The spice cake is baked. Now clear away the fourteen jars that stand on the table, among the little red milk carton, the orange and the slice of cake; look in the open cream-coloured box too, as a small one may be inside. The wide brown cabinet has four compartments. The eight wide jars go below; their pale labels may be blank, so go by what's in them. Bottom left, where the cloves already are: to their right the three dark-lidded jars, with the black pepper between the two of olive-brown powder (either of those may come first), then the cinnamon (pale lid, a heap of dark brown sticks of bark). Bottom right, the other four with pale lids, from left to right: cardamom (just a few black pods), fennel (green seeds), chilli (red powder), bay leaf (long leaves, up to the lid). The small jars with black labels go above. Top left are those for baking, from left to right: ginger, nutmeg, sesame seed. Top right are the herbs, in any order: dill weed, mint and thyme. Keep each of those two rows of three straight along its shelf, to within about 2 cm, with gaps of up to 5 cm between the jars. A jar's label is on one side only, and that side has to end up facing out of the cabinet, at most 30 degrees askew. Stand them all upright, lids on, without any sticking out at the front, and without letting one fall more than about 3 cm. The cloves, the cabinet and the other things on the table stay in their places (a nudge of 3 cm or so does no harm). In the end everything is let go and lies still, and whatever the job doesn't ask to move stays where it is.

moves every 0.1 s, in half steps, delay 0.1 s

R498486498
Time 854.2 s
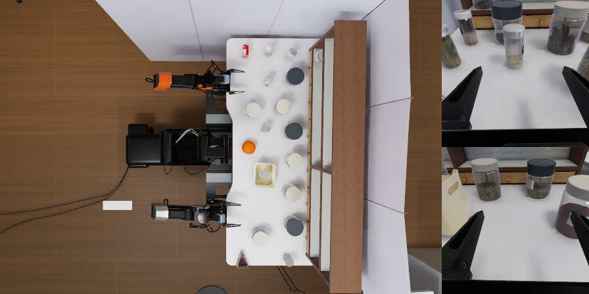C592 R529970154600500496496501400094 L535977321600507499499502400094

R494472498500502500500
R488450490498512502500
R484438480498522504500
R484440468498532502500
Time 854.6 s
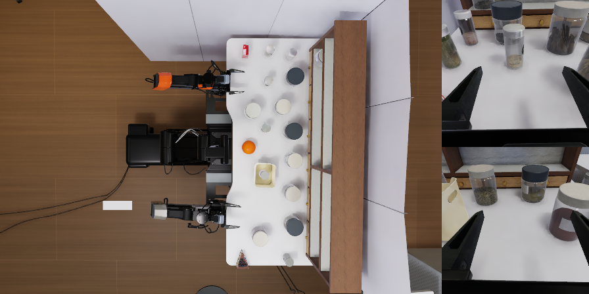C592 R527962152599500488488500401094 L535977321600507499499502400094

R484452464498536502500
R484466462500538502500
R484474464502538502500
R490488478502524502500
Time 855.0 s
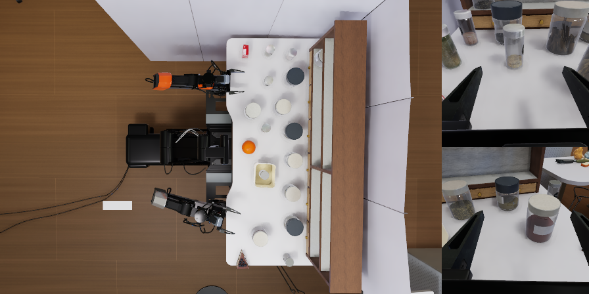C592 R524954146595499467467499405094 L535977321600507499499502400094

R490492480500522502500
R490494480500524502500
R492494484502518500500
R492496484502516500500
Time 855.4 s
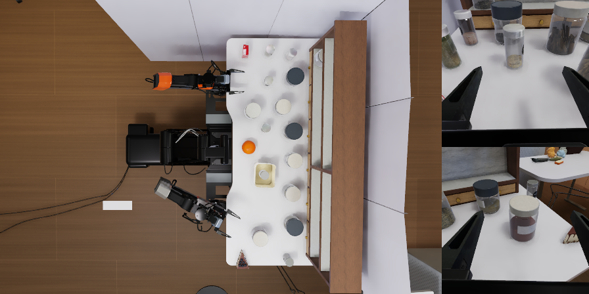C592 R521952141587500450450499413094 L535977321600507499499502400094

R492498486502514502500
R492498488502516502500
R492498488502514500500
R490498486500516500500
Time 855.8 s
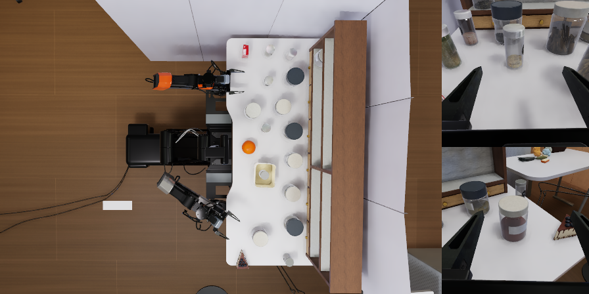C592 R520952139582500442442499418094 L535977321600507499499502400094

R494500492500510500500
R494500492502510500500
R494500494502510500500
R496498496
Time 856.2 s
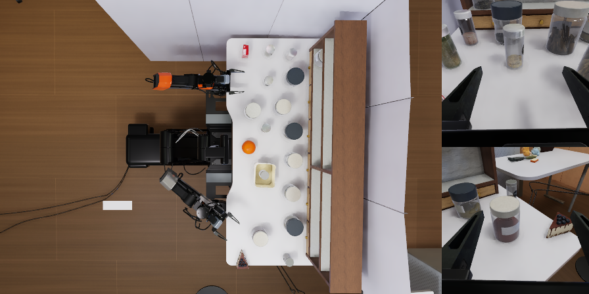C592 R518952137577500436436499423094 L535977321600507499499502400094

hold
hold
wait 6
R508504502500498502500 L504496500500502506500
R512506502502496504500 L508490498498502510500
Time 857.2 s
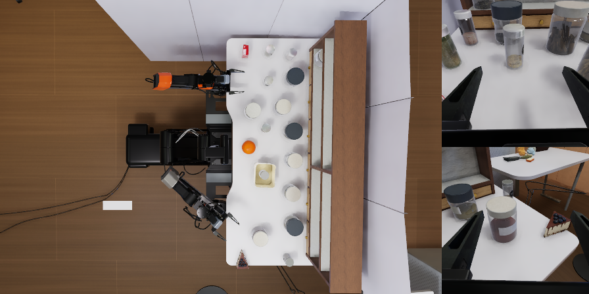C592 R519952137577501437437500423094 L535977321600508500499503400094

R522512496506496508500 L522478492498508522500
R534516496508492510500 L532468492498508530500
R542524492510490516500 L544462478500512536500
R546530488512488520500 L548464470500510538500
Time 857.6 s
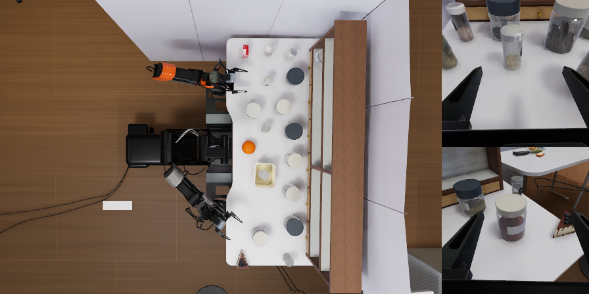C592 R525954138582507443443499418094 L540972318596526493493501400094

R546532484514488520500 L542476474500502536493
R528524484510494514500 L526480470502502522493
R524526478510496514500 L526478444504510522500
R534528484508484516500 L528478436504504528492
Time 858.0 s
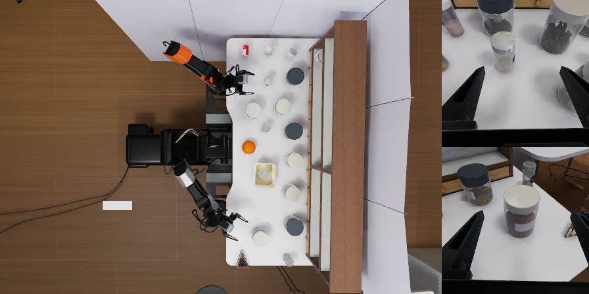C592 R531957136584518450449499414094 L546968315590543495495498400087

R538536482512478520500 L530478432506498528493
R534538480512476518500 L524484426506498526490
R522538462514486516500 L522488426504494526493
R516538466512482514500 L520494428504492524490
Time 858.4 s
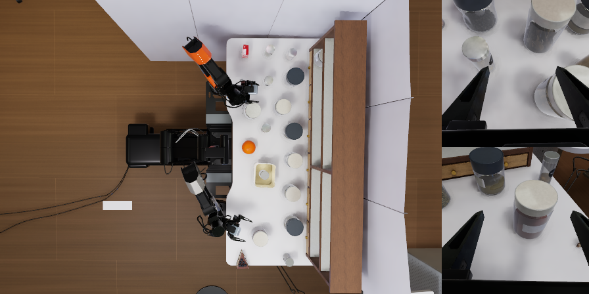C592 R538962135590528466466496406094 L551965303581559498500498400076

R512536468510480512500 L518494428502490522493
R506536468512484508500 L516496428502488522494
R504532472510484506500 L514496426502488520500
R502530474510484506500 L512500426500486520500
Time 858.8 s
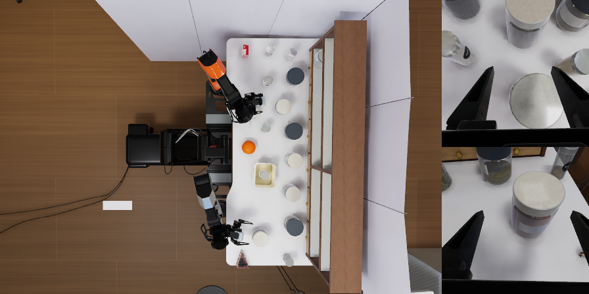C592 R541969131592536483484496401094 L555964287569572507511499401066

R502528476508484504500 L512502426500486520500
R502528476508484502500 L512504432500488518500
R500528478508484502500 L510504436498488514500
R500526478510484502500 L506506448498488512500
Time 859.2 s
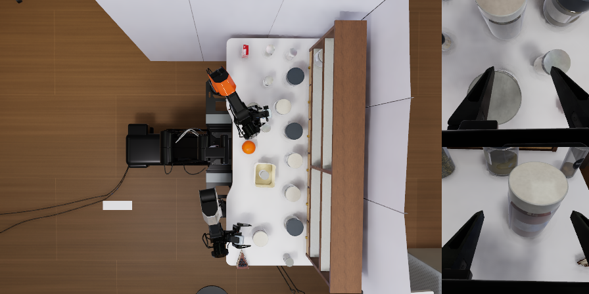C592 R542973128593537494496495400094 L557965276559580512520499402066

R500524480510486502500 L504508454498490510500
R500518484508492500500 L502504472500494506500
R500516488506492500500 L500504478500496506500
R498514488502490500500 L500506478498494506500
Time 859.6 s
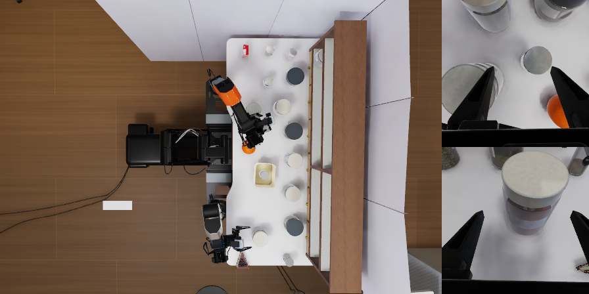C592 R542976125593538504505498400094 L557966269553583514526500404066

R498510490504494500500 L502506480
R498510490506496500500 L500506482500498504500
R500510492502494500500 L498506484500496504500
R500510492502494500500 L500506486
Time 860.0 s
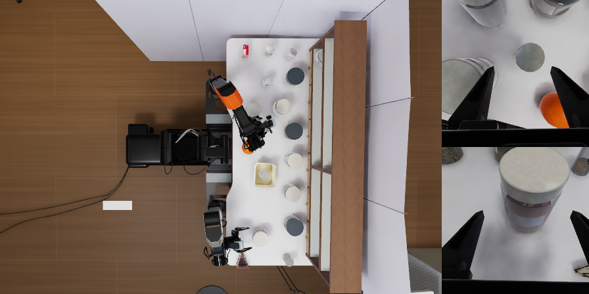C592 R542978124592538510511499401094 L558967265550585515530499405066

R500510492502494500500 L498506486500496504500
R498510492502494498500 L498506486498494504500
R498506494 L500504488
R498506494504498500500 L500504492
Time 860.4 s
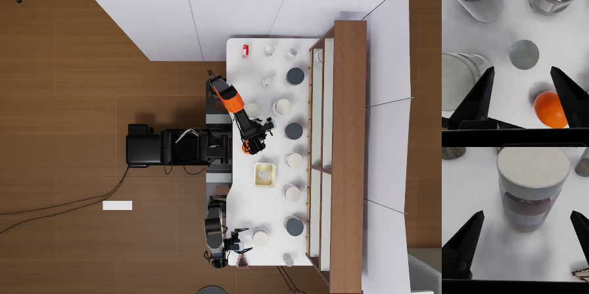C592 R542980123592537514516499401094 L558968263548586516533499406066

R500506494500496500500 L498502492500498502500
R500504494 L498502494
R500504498 L498502496
R500502500
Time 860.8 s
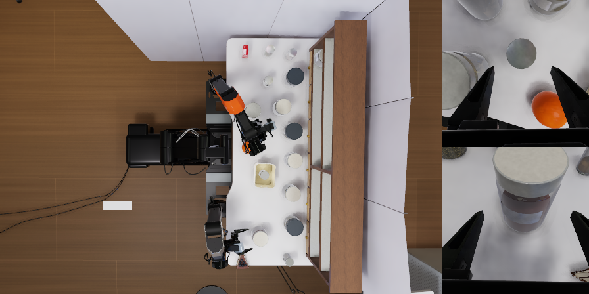C592 R542980122592537516517500401094 L557968262548586516534499406066

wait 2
R516512502 L506516502
R532522504 L514530504
R546530512 L520544508
R554532516494496498500 L524548512
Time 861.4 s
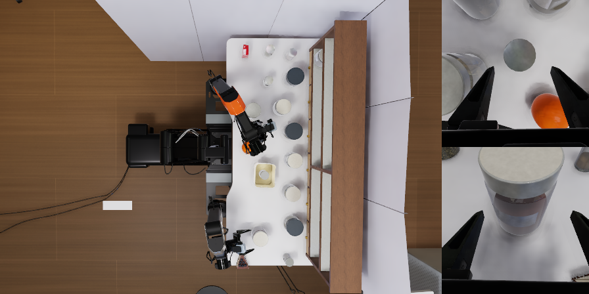C592 R547984120592537514514502401094 L560973261548586516533499406066

R550530520494494498500 L520544512
R542528522496494500500 L516536510
R526522514 L512524508
R516516512 L508514506
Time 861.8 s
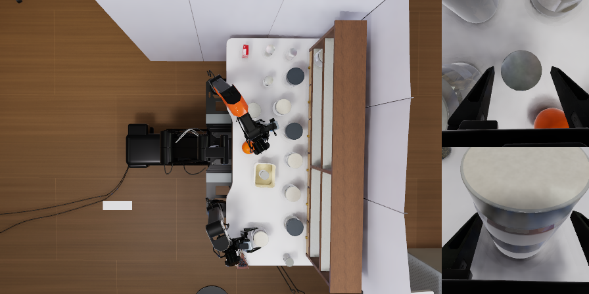C592 R554987122593535514515498401094 L563980263547586517533500406066

R506510506500498502493 L504504504500502500485
R502506504500498502493 L502500502500502500485
R500504500500500500473 L502498502500500500469
R500502500500500500476 L502498502500500500475
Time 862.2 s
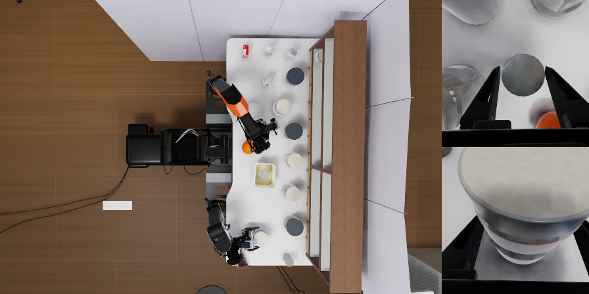C592 R556989123592536515517499401079 L563981263547586517532500405043

R500492500500500500485 L502490500498500500485
R500482500500500502485 L502482502500500500485
R504462504500500500485 L502470500500500498485
R512444504 L504464496
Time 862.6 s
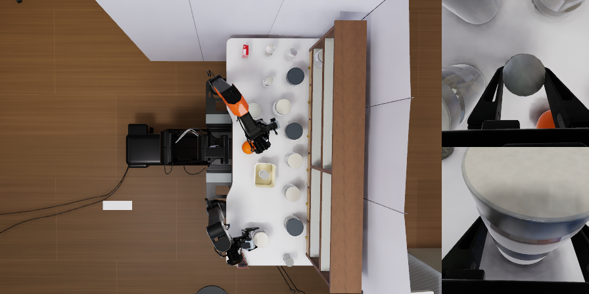C592 R555988124591538516516504401079 L563979263547587517532501405043

R514448502492498496490 L506474494498502498490
R512464502490498496490 L506484494498504498490
R508474504494498496490 L504494496
R508478504 L504494496500504500490
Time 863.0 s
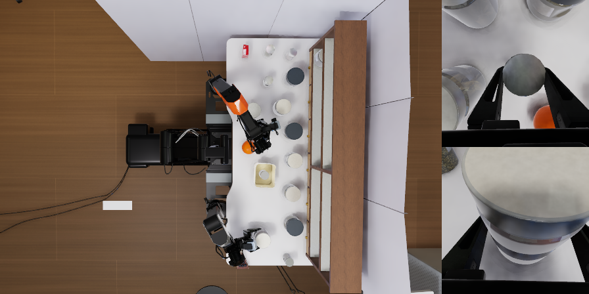C592 R557982124591537515516501401079 L563975263548587515531500405043

R510478502 L502494496
R508484502 L502494498
R504488500 L502496500
R502492500
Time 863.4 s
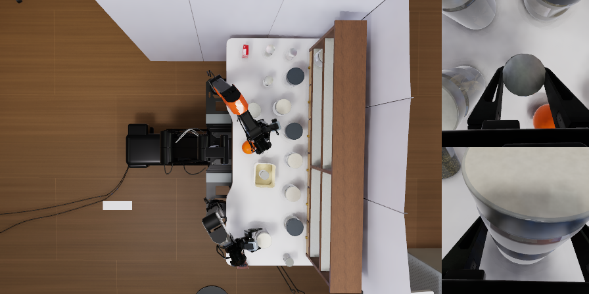C592 R558980125592537516516501401079 L563975262547587514529500404043

R502492500
R502492500
R502494500
R500494500
R500496500
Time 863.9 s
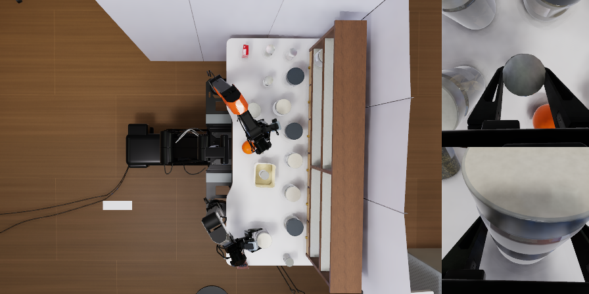C592 R559979125592537515517500401079 L564975262548587514529500404043

hold
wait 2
R508488502 L502500496500504500490
R518476506 L504500494500506500490
R532456510498496500490 L506500488500508500490
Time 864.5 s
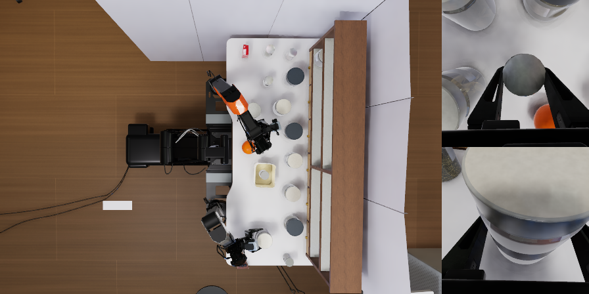C592 R559978125592536515516501401079 L564975262548587514528501404043

R540442514496492500490 L508500482498512498490
R540442516496494498490 L508502480498512498490
R542444518496494498490 L510502478498516500490
R546446520496494498490 L510502474500522502490
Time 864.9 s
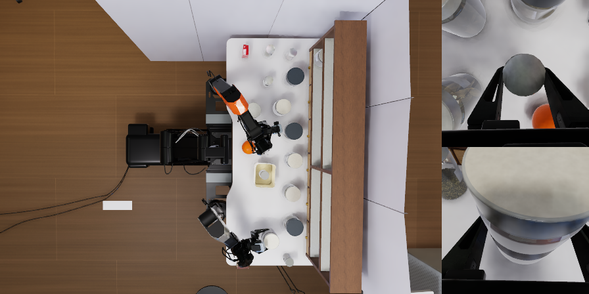C592 R567968127591537518519501402079 L565974259550586510519500402043

R540454516 L510502478498516500490
R544462518498496500490 L512502474498516500490
R554464520500496500490 L514502468498524500490
R566472524498494500490 L518500464496526500490
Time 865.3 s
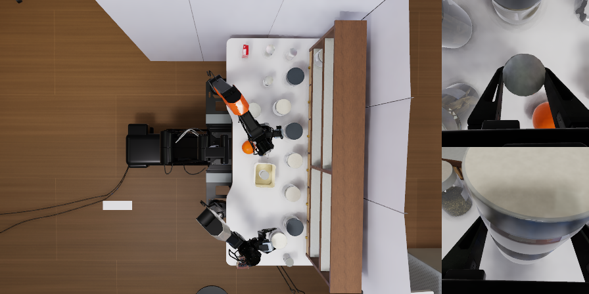C592 R575959130591536519521500402079 L567975254550587503504502400043

R572486524 L518500464496524500490
R574498524502494502490 L518500466498524500490
R576504524 L518500464498526500490
R578516520 L518500464496526498490
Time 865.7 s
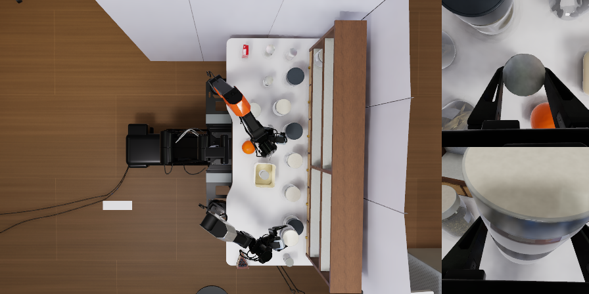C592 R588954134591535521523499403079 L570975248549587494484502401043

R578522522 L518498464496526498490
R576530518 L516500466498526500490
R576534516500496502490 L516500466498526500490
R576532512 L518500464496526500490
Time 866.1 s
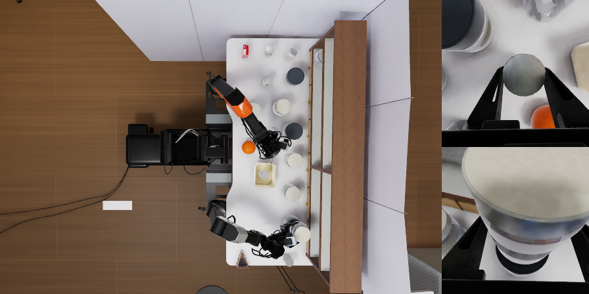C592 R602957138591535522524499403079 L573975241547587484465502406043

R578530508 L518502464496526500490
R572532506 L518502468496524498490
R564532506 L516502470498522500490
R554536506 L512502472498520500490
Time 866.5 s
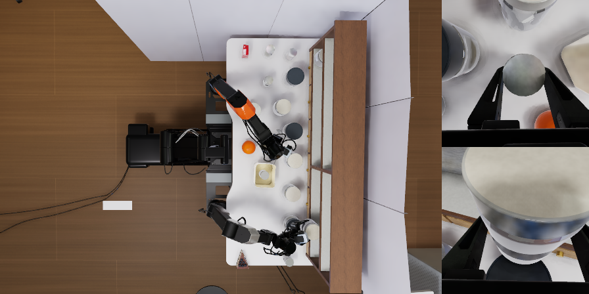C592 R615960140591535523525499403079 L576976235543587475448501415043

R550536504 L512504474498518500490
R544538502 L510506478498516500490
R538540502 L510506482496512500490
R524530500 L506502488496506500490
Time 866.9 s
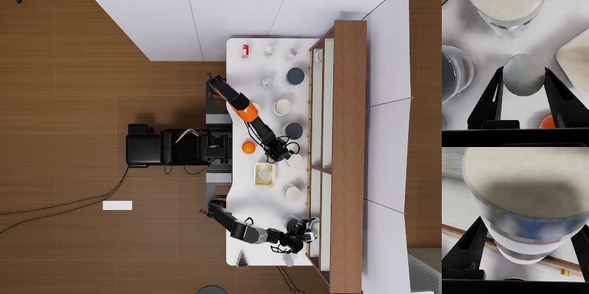C592 R625966141590536524526500403079 L578978231538587470436501423043

R522524500 L504506492498504498490
R524518500 L502508492
R520514500 L500508494
R518512500 L498508496
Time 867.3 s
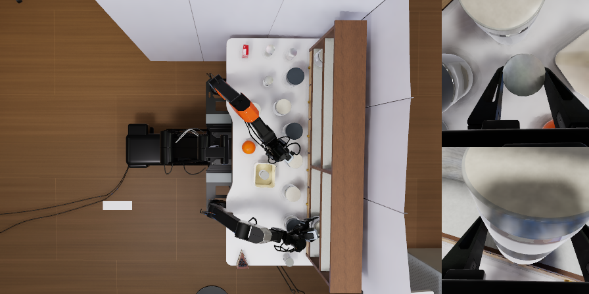C592 R628969141590536524526500403079 L579979230539587468435501424043

R518508500 L498508496
R518508500 L498508498
R516512500 L498506498
R514514500 L498506496
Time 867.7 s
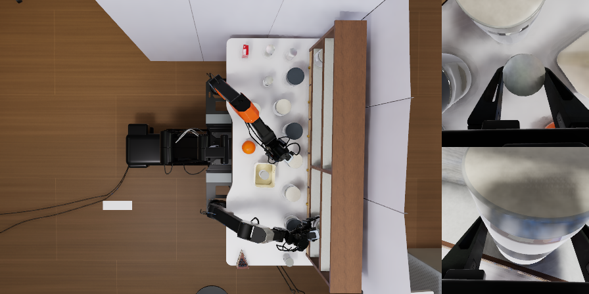C592 R631970141590536524526500403079 L579981230539587469435501424043

R510512498 L500500496
R508510498 L498500496
R506508498
R504508498
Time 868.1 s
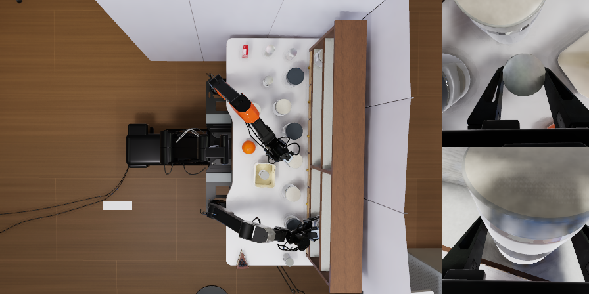C592 R632971142590536524526500403079 L579981230539587469435501424043

R502508498
R502508498
R502508498
R502508498
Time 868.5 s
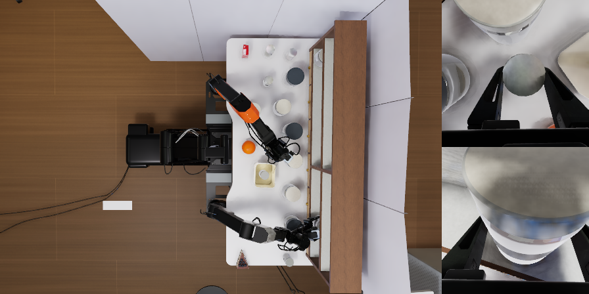C592 R632971142590536524526500403079 L579981230539587468435501424043

R502508498
R500504500
hold
hold
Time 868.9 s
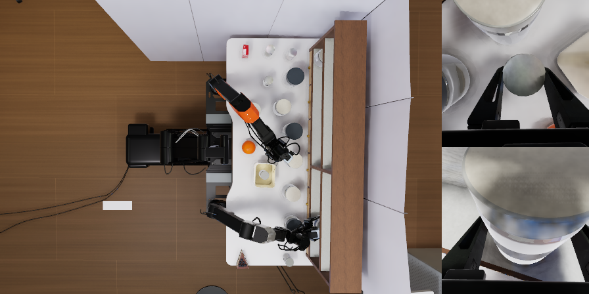C592 R633971141591535523525499403079 L579981230539586468435501424043

R500502500500500500514 L500500500500502500523
R500502500500500500509 L500500500500502500523
R490500498500500502505 L498494502500500502515
R482498496 L496490504
